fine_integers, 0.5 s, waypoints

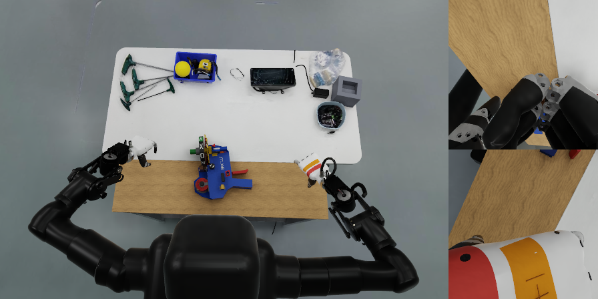R 344 -327 166, -10 25 -96, 89 46 2, 92, tips -41 99 188, -34 205 195, -46 125 145, -65 132 133, -87 137 128. L 386 273 153, -24 -36 -90, 95 -26 -15, 48, tips 35 97 196, 38 178 208, 41 119 149, 61 124 139, 84 127 136. Camera 79 -25 1306, 29 1 -96, 4 -100 0
34445,-32681,16620,-15183,-24914,-2346,9188,-4073,9920,18848,-3411,20530,19458,-4646,12545,14472,-6497,13155,13273,-8721,13668,12812,38616,27338,15334,23044,18140,-6429,4788,3512,9747,19616,3789,17836,20778,4121,11892,14913,6132,12396,13917,8429,12678,13632

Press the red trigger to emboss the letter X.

34516,-36187,18261,-14728,-25540,-1782,9600,-4074,9951,18849,-3423,20506,19473,-4646,12545,14474,-6497,13155,13273,-8727,13669,12824,36023,33161,17337,24845,16621,-4343,5382,3516,9780,19619,3794,17801,20782,4111,11896,14892,6132,12396,13917,8429,12678,13631
